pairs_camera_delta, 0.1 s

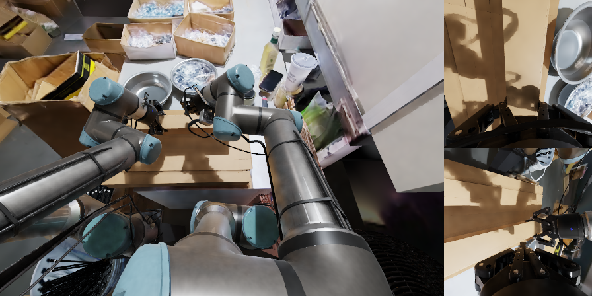R -137 -143 690, -62 12 78, -77 -25 -58, 0. L -249 -107 762, 22 15 96, -3 -99 16, 61. Camera 754, 3 -43 -90

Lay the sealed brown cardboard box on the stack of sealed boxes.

R: position x=+2 y=-4 z=-4 rotation rx=+0.4 ry=+0.0 rz=+0.1 | L: position x=+1 y=-6 z=-14 rotation rx=-5.4 ry=+0.4 rz=-0.2 grip=-40
